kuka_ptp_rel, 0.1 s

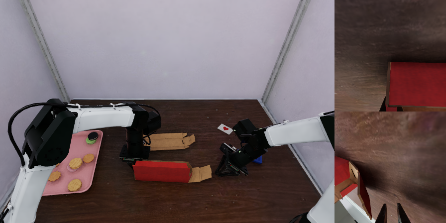R joints 21 97 46 -27 -38 31, 240 -200 28, -7 62 -78, -13 -78 -61, 13. L joints -45 127 99 -73 7 -42, 252 115 37, -21 4 -98, -6 -100 -3, 8. Camera -161 -2 665, 77 0 -64, 0 -100 0

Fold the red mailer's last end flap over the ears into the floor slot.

R: PTP_REL {A1 1.35, A2 0.01, A3 -0.19, A4 2.81, A5 -1.35, A6 2.43}
R: GRIP(27.6)
L: PTP_REL {A1 0.08, A2 -0.05, A3 -0.09, A4 0.03, A5 -0.01, A6 0.08}
L: GRIP(0.0)
